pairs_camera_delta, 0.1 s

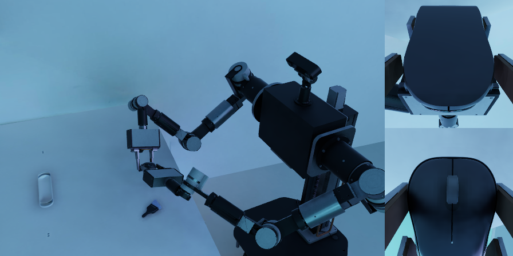R -208 170 1811, 6 99 -11, 84 1 54, 57. L -180 167 1769, -51 -28 81, -84 -1 -53, 67. Base. Camera 1255, 0 -83 -56

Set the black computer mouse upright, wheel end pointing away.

R: position x=-2 y=-6 z=+3 rotation rx=+0.2 ry=-0.1 rz=-0.2 grip=-5 | L: position x=+4 y=-5 z=-4 rotation rx=+0.2 ry=+0.2 rz=+0.0 grip=+7 | base forward=+0 left=+0 turn_left=+0.0
